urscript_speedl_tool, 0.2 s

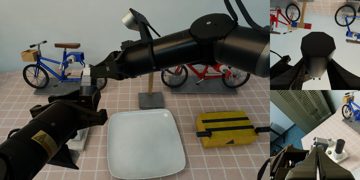R -82 229 280, -92 37 11, 30 50 81, 0. L -106 268 245, 27 33 91, -96 16 23, 36. Camera 541, -2 72 70, 100 2 0

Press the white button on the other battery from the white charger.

speedl(in_tool([-0.014, -0.017, -0.043, 0.00, 0.00, 0.00]), a=5) # right
rq_move(255) # right
speedl(in_tool([-0.002, -0.006, 0.002, 0.02, -0.02, 0.02]), a=5) # left
rq_move(255) # left
